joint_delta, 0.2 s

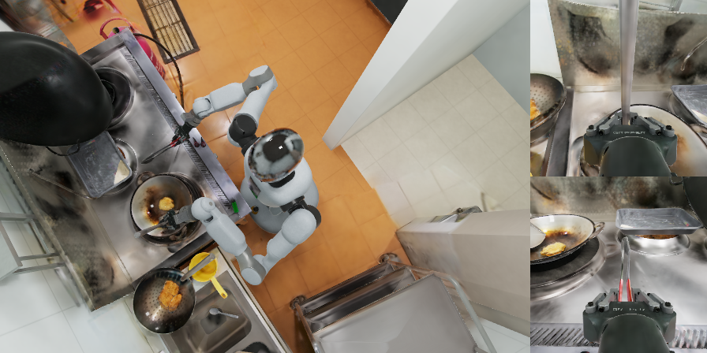R joints -128 55 71 109 43 -14 -21, 300 -526 264, 82 1 -57, 0 -100 -1, 25. L joints 16 -76 40 -106 -93 19 -78, 547 -143 427, 79 -29 -54, -24 -96 16, 14. Camera 146 160 1754, -11 -16 -98, -82 57 0

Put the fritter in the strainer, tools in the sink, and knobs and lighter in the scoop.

R528516487460494634434475 L491502506500495495500486
